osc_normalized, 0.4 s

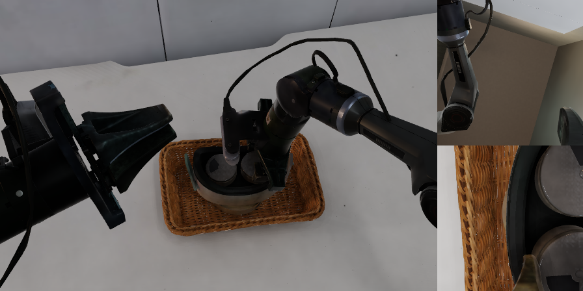R 368 -83 135, 2 23 -97, 99 -13 -1, 56. L 240 72 535, 31 -95 3, 32 13 94, 14. Camera 8 62 926, 46 -10 -89, -21 -98 0

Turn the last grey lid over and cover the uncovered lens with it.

[-0.002, -0.001, 0.025, -0.004, -0.002, 0.003, -0.34, 0.000, 0.000, 0.000, 0.000, 0.000, 0.000, 0.72]
